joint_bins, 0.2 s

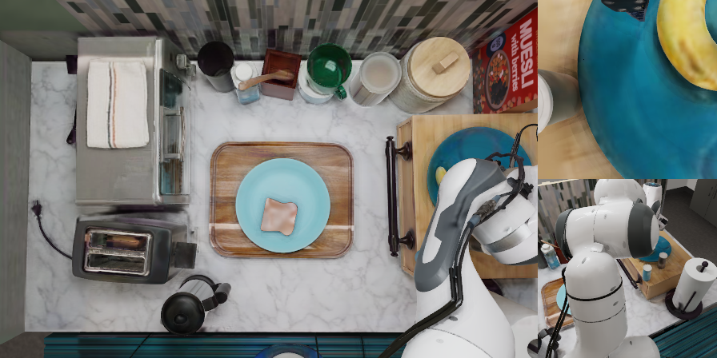R joints -12 22 -30 -105 13 124 57, 498 -395 170, 0 0 -100, 97 -24 0, 56. Camera 482 39 1088, 5 1 -100, 0 -100 -1

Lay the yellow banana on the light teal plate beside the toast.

127 130 129 126 129 131 127 163
